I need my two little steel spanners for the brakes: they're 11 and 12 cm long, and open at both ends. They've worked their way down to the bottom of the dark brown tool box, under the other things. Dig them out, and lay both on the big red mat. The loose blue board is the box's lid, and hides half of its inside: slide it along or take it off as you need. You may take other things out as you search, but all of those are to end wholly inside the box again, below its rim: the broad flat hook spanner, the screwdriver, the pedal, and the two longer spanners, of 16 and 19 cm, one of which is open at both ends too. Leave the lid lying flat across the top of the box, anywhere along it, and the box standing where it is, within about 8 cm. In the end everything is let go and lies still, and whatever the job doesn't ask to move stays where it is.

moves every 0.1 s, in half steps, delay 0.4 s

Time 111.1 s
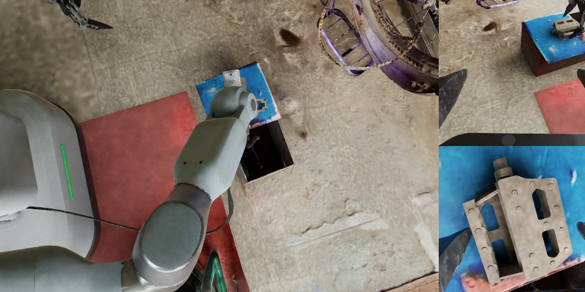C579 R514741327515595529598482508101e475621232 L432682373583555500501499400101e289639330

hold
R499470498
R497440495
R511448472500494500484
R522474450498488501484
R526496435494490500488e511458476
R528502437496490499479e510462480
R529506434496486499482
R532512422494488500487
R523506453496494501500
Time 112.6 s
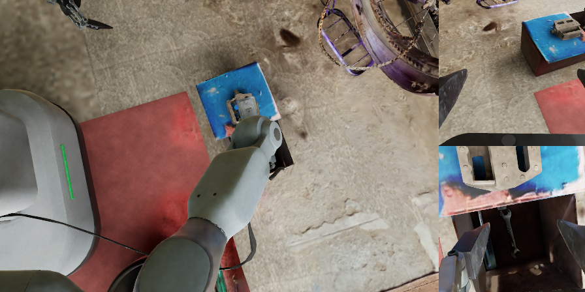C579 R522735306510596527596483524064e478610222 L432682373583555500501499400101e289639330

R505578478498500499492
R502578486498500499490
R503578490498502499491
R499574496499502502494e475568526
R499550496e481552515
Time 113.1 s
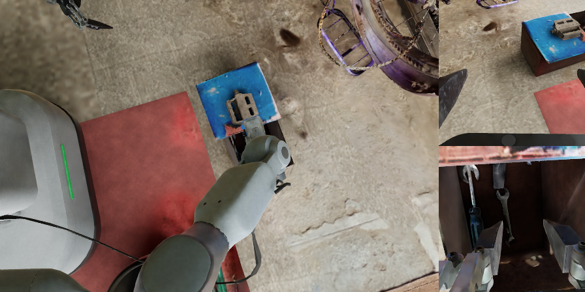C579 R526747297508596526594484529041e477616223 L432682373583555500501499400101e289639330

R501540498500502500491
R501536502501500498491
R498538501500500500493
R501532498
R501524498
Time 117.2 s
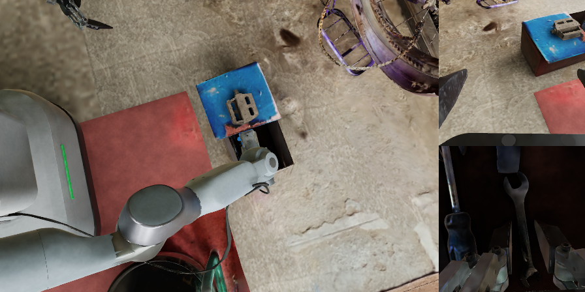C579 R525777296509596525595484528024e461645242 L432682373583555500501499400101e289639330

R501502498500500500488
R501502498500500500493
hold
hold
hold
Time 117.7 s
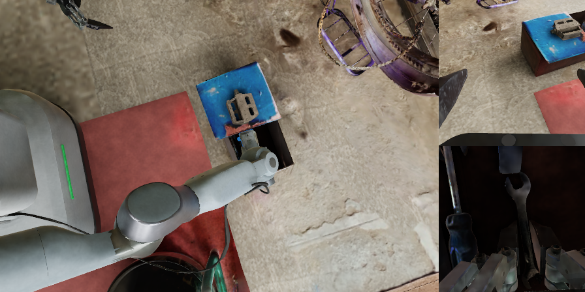C579 R525778296508597525595485529010e460645243 L432682373583555500501499400101e289639330

R500500500500500500504
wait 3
R501494496
R504488493
R504454495
R506422502
R503390511
R494376521
R495370517
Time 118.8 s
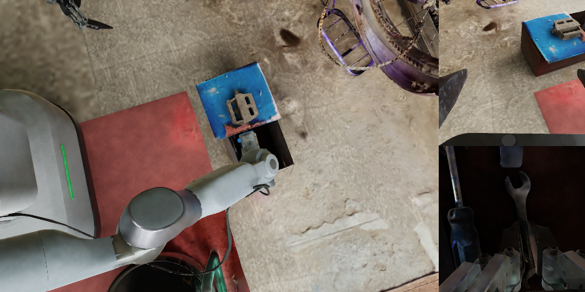C579 R526776294508597524595485528010e464641237 L432682373583555500501499400101e289639330

R496370513e527422431
R467386505502492501500e517430426
R441398501503488503500
R422442495501484502500
R421478490499482502500
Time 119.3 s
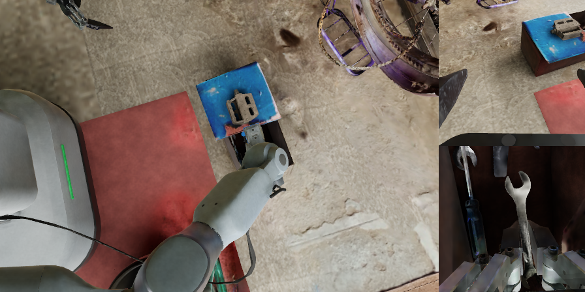C579 R527748294508597524595485528010e475622218 L432682373583555500501499400101e289639330

R415502484499482504500
R443500489499488504500
R447500488499488502500
R438500485499486502500
R422504480499486504500
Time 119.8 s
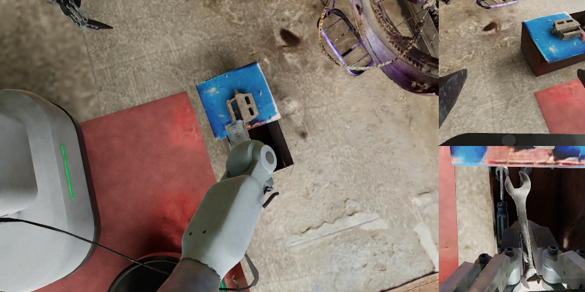C579 R510736292504597525591486539010e476611205 L432682373583555500501499400101e289639330

R445502489499490502500
R445502487499490502500e500484492
R438504485498486501500e501482490
R423506478497484503500
R445502487499490502500
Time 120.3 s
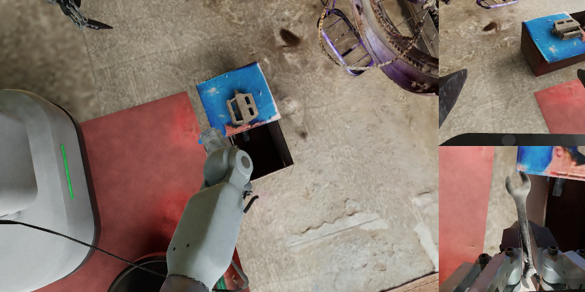C579 R496736289499597525587488548010e475610200 L432682373583555500501499400101e289639330

R448510486499488502500
R441522486499484502500
R426530482498482506500
R446520485499488504500
R463534491499494502500
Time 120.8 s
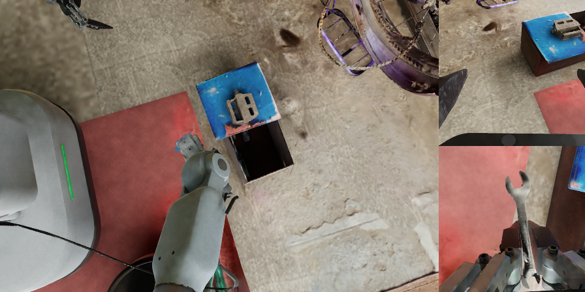C579 R483738286496597524581489557010e475609198 L432682373583555500501499400101e289639330

R467552492e499526516
R460570488498496501500e497536522
R472546489
R487550494
R499562498
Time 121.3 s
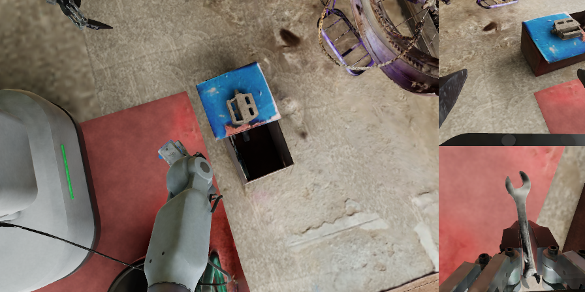C579 R471747283493597523576491564010e474612198 L432682373583555500501499400101e289639330

R497574495
R498554493
R502544494
R502540499
R501540498
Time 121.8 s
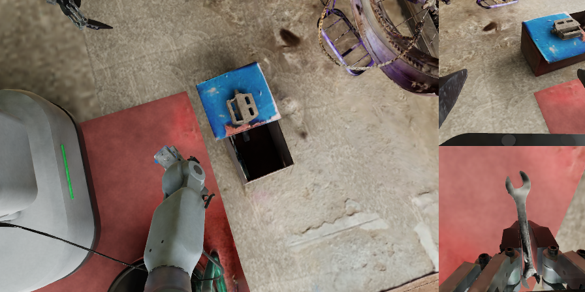C579 R467761282492597522575491566010e473621203 L432682373583555500501499400101e289639330

R501532496
R501524496
R501520496
R501516498
R501516498
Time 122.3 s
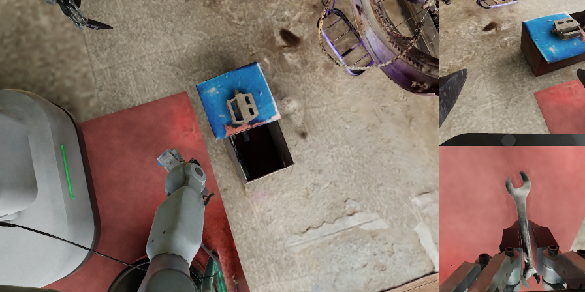C579 R467771282492597522575492565010e472628207 L432682373583555500501499400101e289639330

R500516500
R501516498
R501510498
R501504498500500500516
R500502500500500500516
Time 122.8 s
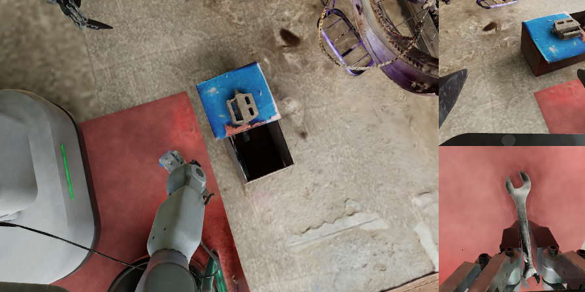C579 R467775282492597522575492565010e471631209 L432682373583555500501499400101e289639330

R501500498500500500513
R501500498500500500505
hold
hold
hold
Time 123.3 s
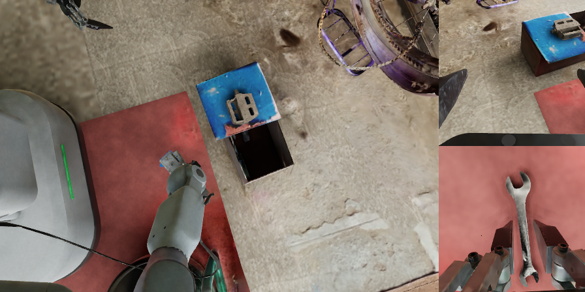C579 R467777282492597522575492565025e470631209 L432682373583555500501499400101e289639330

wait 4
R505468506502502501500
R510436509504506501500
R516404517506508502514
R514388523506508502514
R515382526508508502519
R515382526508506502511
R523386528508508500516
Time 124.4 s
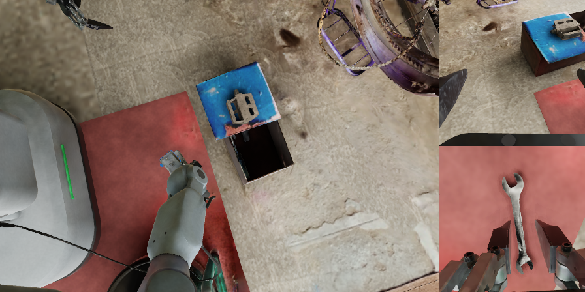C579 R469767282492597524578491562029e472625204 L432682373583555500501499400101e289639330

R529386536508508500511
R545406551506512500518
R563426567504516499513
R565458568501514498518
R565480562501512496512
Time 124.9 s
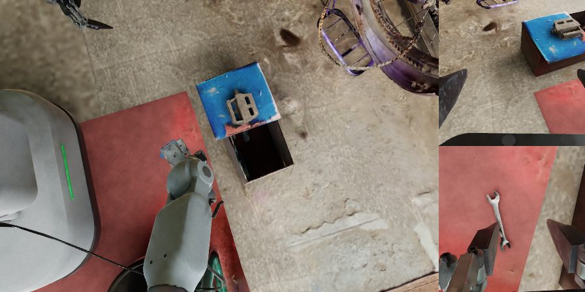C579 R474739288492595530582490556055e474612197 L432682373583555500501499400101e289639330

R558492556501510498508
R536498532500508500500
R538500535498508499509
R545502543498510499509e510496555
R555498559501510498507e511496566
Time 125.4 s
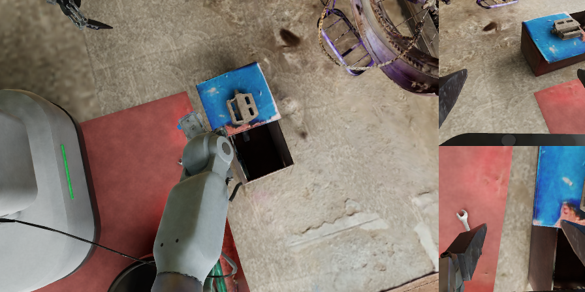C579 R488729303496595532588488546076e477608204 L432682373583555500501499400101e289639330

R544500532499506498500
R541502529499508498509
R544500541500510500509
R546500548500508500507
R539500537501508498500
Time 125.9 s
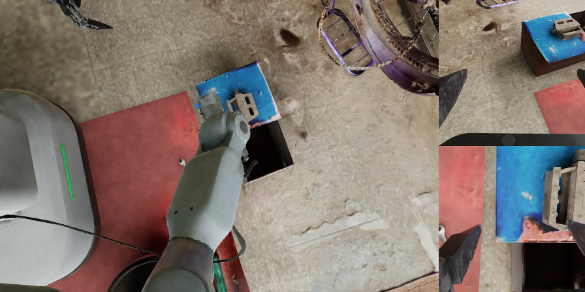C579 R498728313499595532591488540085e478608215 L432682373583555500501499400101e289639330

R531506528501506498507
R522512524500506500507e497506537
R519512520499504502506
R519510514
R517508512498504499500
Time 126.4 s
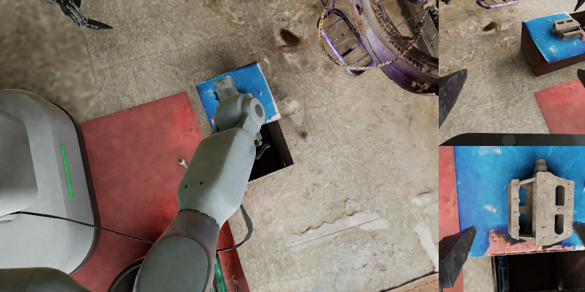C579 R507729321502595532593486534095e478610224 L432682373583555500501499400101e289639330

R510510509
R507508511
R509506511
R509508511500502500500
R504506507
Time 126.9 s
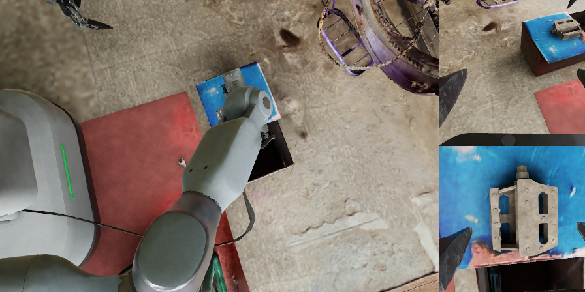C579 R511731325503595531594487532100e478612231 L432682373583555500501499400101e289639330

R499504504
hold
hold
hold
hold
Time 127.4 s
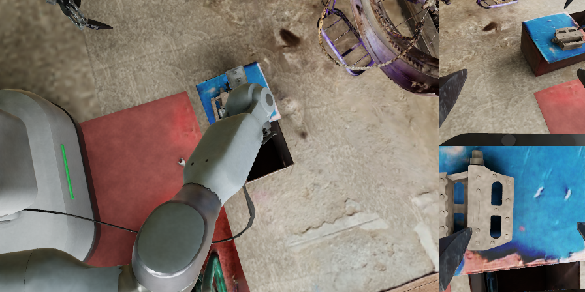C579 R513732327503595531594487531100e477613233 L432682373583555500501499400101e289639330

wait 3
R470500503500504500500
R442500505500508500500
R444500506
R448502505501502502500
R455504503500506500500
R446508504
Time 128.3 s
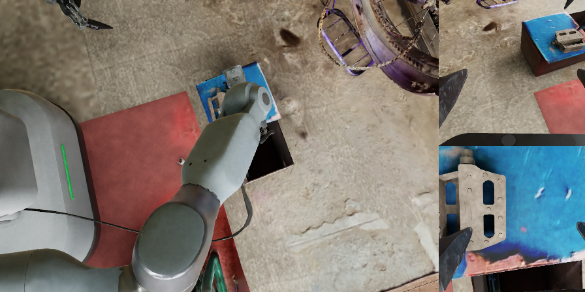C579 R509732327505595530595486527100e477614232 L432682373583555500501499400101e289639330

R463518505
R485524500e499498510
R497526497e500494513
R504520495
R506514495
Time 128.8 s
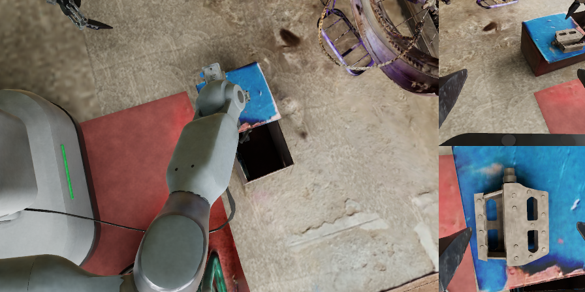C579 R498734329505595530596487525100e477615230 L432682373583555500501499400101e289639330

R501516498
R498518499
R501518498
R502514499e500496508
R503508497501500498460e502492507
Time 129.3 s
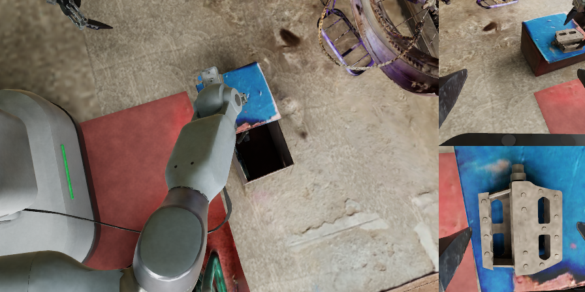C579 R497738329505595531596487525100e477616232 L432682373583555500501499400101e289639330

R503502497501500498460
R502500499500500500460
R501500498500500500460
R501500498500500500460
R501500498500500500460
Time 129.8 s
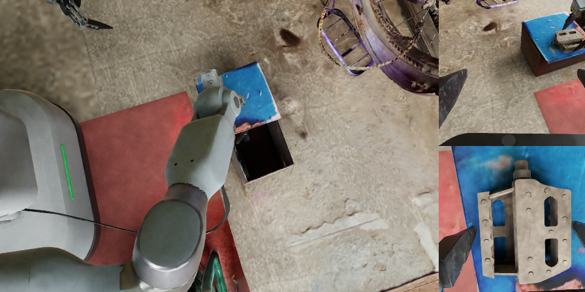C579 R497741329505595531596487524086e476617233 L432682373583555500501499400101e289639330

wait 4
R504470495
R509438492
R530448478501502498490
R545474464501504496490
R552494447501506498490
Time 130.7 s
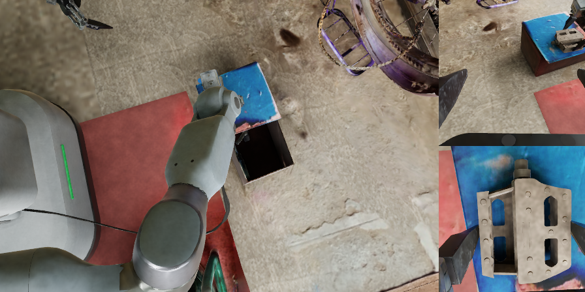C579 R497740328505595530596488524086e477615232 L432682373583555500501499400101e289639330

R554498447501506498490
R555498450501508498490e505480478
R558500447501508498490e503480482
R543498463
R543500461499504498490
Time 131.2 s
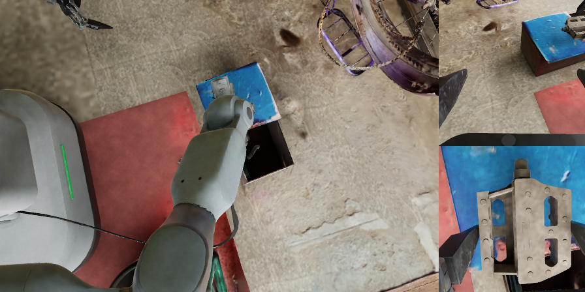C579 R507733318507595531597486521086e478609224 L432682373583555500501499400101e289639330

R544500459500504500490
R561500445499508498490
R545500462499506498490
R537510467501506498490
R543522463501506498490
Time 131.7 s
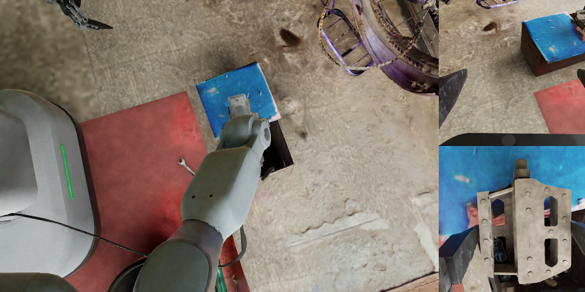C579 R517733308509595531598486517086e479607220 L432682373583555500501499400101e289639330

R554532447499508498490
R536550463
R519568481
R504580493
R501550496
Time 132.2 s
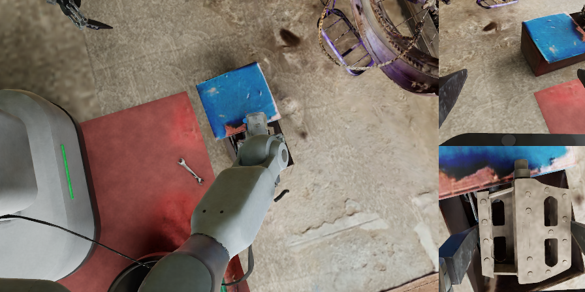C579 R528737298512594530598484511086e478610217 L432682373583555500501499400101e289639330

R504548495
R504560501
R498578501
R499554498
R504546495
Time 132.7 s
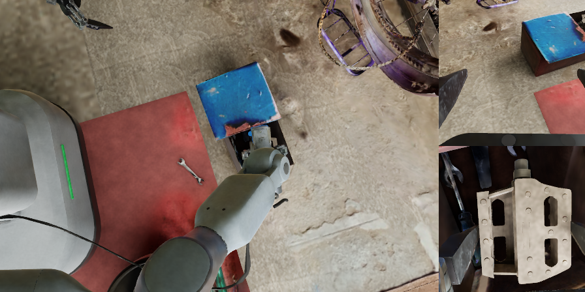C579 R531750295513594530598483510086e476620222 L432682373583555500501499400101e289639330

R504546499e474552523
R498552499e471556527
R497542503
R504526501
R504520501
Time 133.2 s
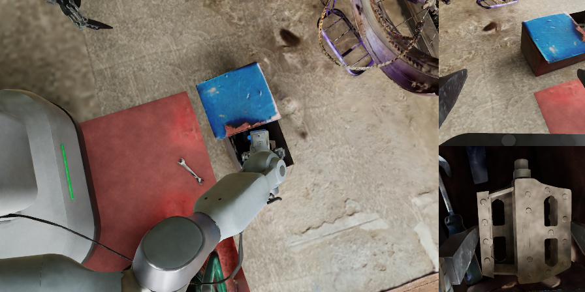C579 R531765295513595529598483511086e472630229 L432682373583555500501499400101e289639330

R504518501
R499518502
R500518500
R502516501
R502516501
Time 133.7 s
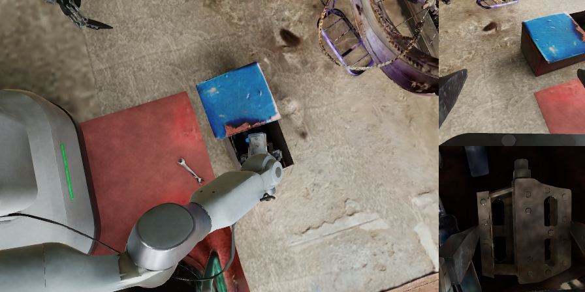C579 R531772295513595530598484510086e466639234 L432682373583555500501499400101e289639330

R502516499
R501510498500500500514
R501504496500500500509
R502500499500500500508
hold
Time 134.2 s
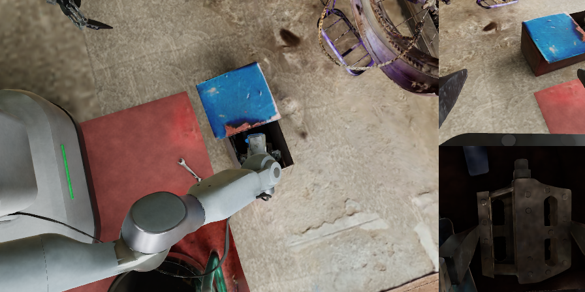C579 R530776296512594530598484510086e463643239 L432682373583555500501499400101e289639330

hold
R495502503
hold
hold
hold
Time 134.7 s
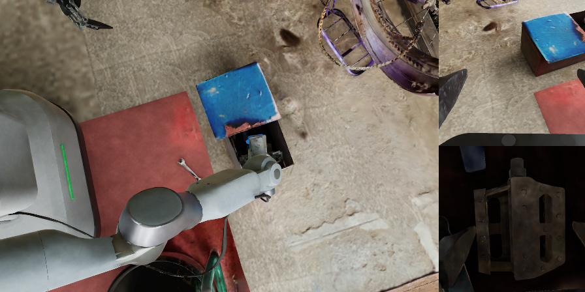C579 R531776295513594530598484510094e461645241 L432682373583555500501499400101e289639330

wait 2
R502470499 L521514494509510505500
R504442499 L541528490516522509500
R504420507 L553532483517526512493
R492420519 L550534486519524512493e534498619
R489444515 L537522488513518506494e525488589
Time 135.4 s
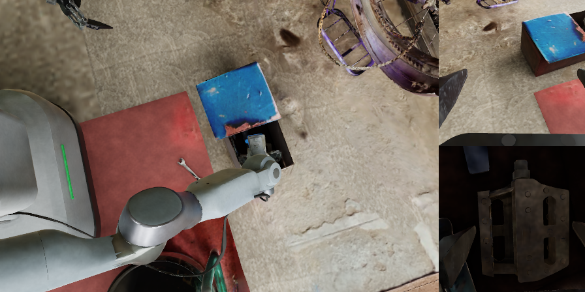C579 R530775295513595529598484510094e463642238 L433683373582557500498502400101e290639335

R495442509 L531526487512518508500
R494434506 L537530488514520510500
R500432506e515460457 L539524489514518509500
R500432508e510464459 L536524490514518509492
R493428508 L540528487516520509492e558480591
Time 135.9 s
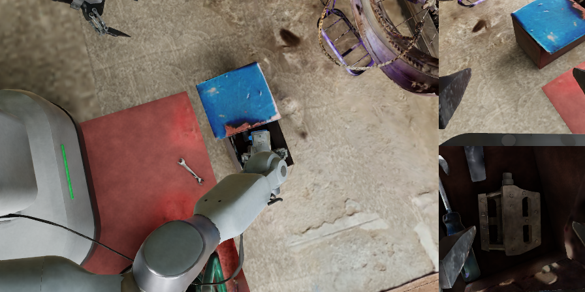C579 R531759295512595529598484510094e473627224 L443690370577564493479515403095e298639358

R498432508 L536524490514518509494e555476586
R497434495501498498487 L535528488514520510500
R493434481500498500487 L541530490515520511500
R496442480501500498489 L536526492514518509500
R495452467500498494500 L536526490514518509492e573478562
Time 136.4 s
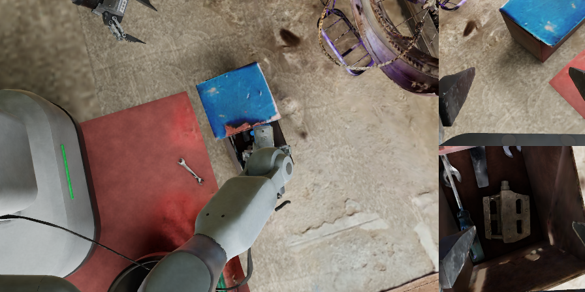C579 R532742295513595530598483510094e476617214 L453696367570571490462525411088e310637377

R489456453500494492500 L543532490515522511492e589478563
R493466456500494494500 L538526493514518510494
R491472453500496494500 L540528493510516514500
R489472446500494492500 L548532487511518518500
R493478448500496494500e489466455 L545524495510514516500
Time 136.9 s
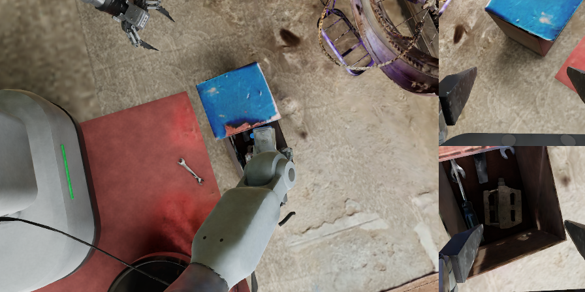C579 R531729287516594530597479512081e476607203 L463703364562578488444532423082e328634392

R490478451500496494500e488466459 L547524491508514515491
R490472445499494491500 L548534494511516520491
R494478446498496493500 L543528496511514518494e627416543
R490476451500496494500 L544526501513514519500e633414530
R490472445500496494500 L547534502516518522500e639436509
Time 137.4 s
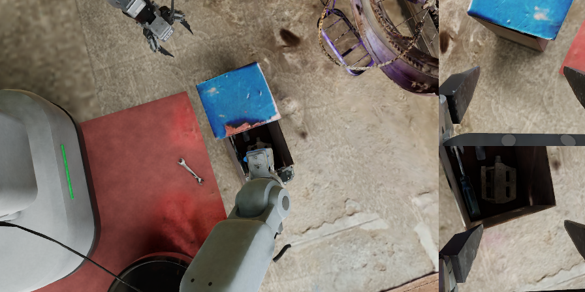C579 R530723275522593530595473515081e473600190 L472710361549586486430529435078e352632401

R493478448500498494500 L547528504514516517500
R492478451500496494500 L549524503512514516500
R490474445500494494500 L548532500513516521500
R493478448500496494500 L546526493510514516500
R492478451500496494500 L546532501510512516488
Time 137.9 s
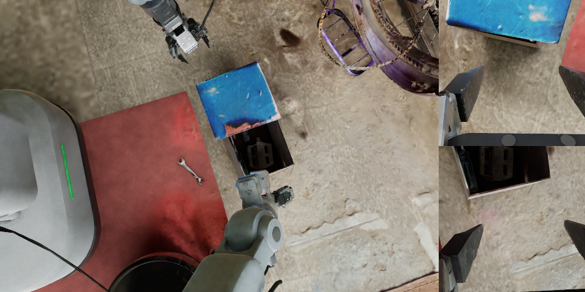C579 R530717260527592530593467518081e467593177 L483717358533594488417522448073e381620405

R489478453500496494500 L544542501509512517488
R494482458 L539534497506510514491
R492492485 L527532506503502511500
R496496499 L520534508501496509500
L516532503500496506500
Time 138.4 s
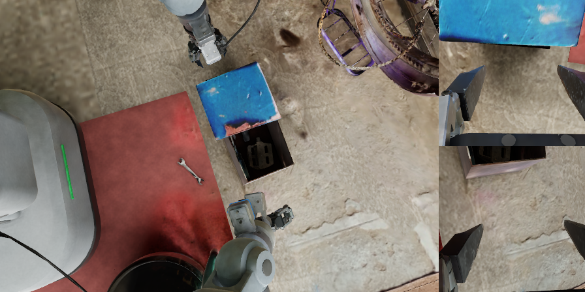C579 R529711246532590530589461521081e460590168 L493725356516598492409511461063e402621398

L510528501498498506500
L508522500498498506500
L506518500e522498484
L504516499501498504500e519496485
L506514502
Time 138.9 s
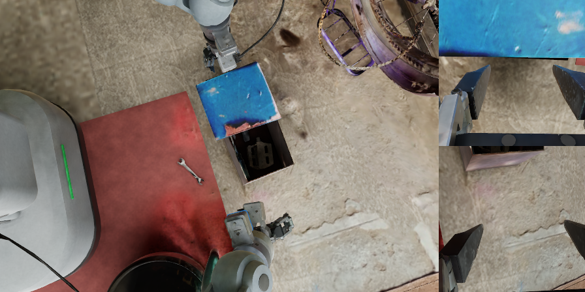C579 R528710244533590530589460522081e458588164 L499732356509599492408505461061e413623390

L508510500499500504500
L506512502
L504512501
L501508498
L499504498
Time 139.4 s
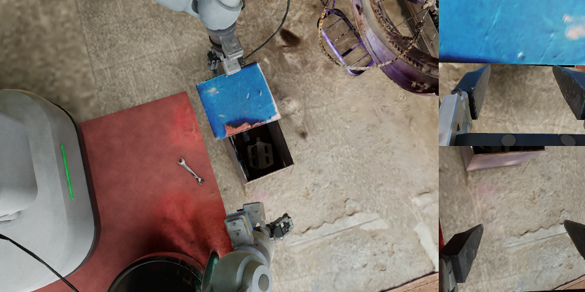C579 R528710244532590530589461522081e458588164 L500736355506600492408502460061e417623387

hold
hold
L501506498
L502512499
L500510500
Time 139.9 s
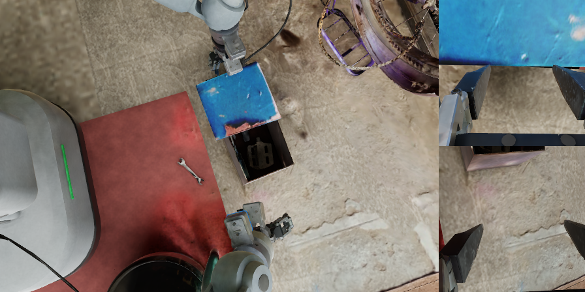C579 R528710244532590530589461522081e458588164 L501737356505600492408501460061e419624385

L499510502499500502500
L502512501
L500510500
L500510500
L502512501
L500510500
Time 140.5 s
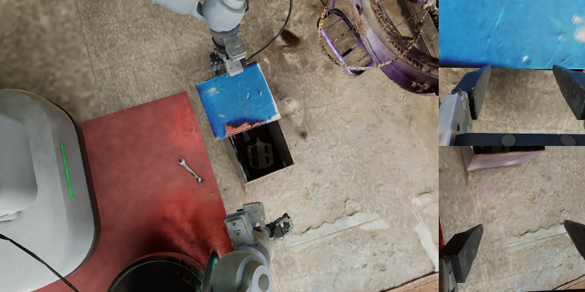C579 R528710244532590530589461522081e458588164 L501739356505600491408501460061e419625384

L498508499
L500508500e508496494
L501508498e509496492
L501506502
L500500500
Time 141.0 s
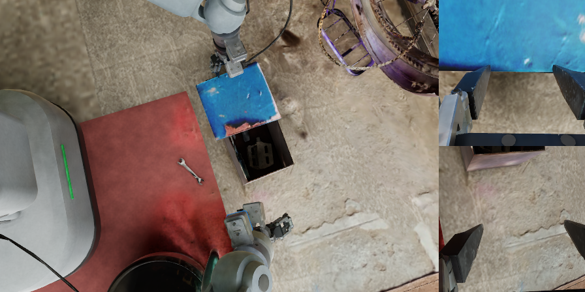C579 R528710244532590530589461522081e458588164 L501741356504600491408501460061e420626383

hold
hold
hold
L496498513
L490496524
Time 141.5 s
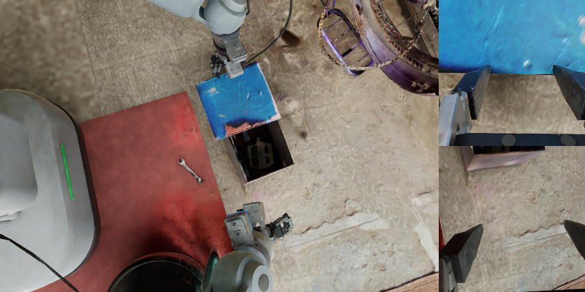C579 R528710244532590530589461522081e458588164 L501742355504600491408500460062e420625383

L492500525
L495504517
L498510506
L498514506
L503510490
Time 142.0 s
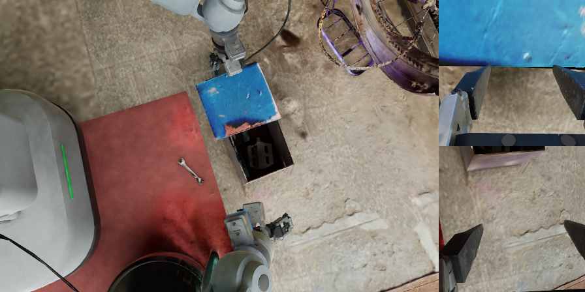C579 R528710244532590530589461522081e458588164 L500742358504600491408500460061e420625384

L510504474
L520500450
L525500432
L523498432
L522498434
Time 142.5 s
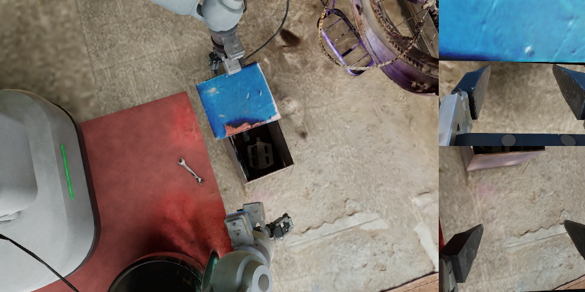C579 R528710244532590530589461522081e458588164 L501744357504600492408501460061e420626382

L524498434
L527498425
L528496423
L524498434
L523498440
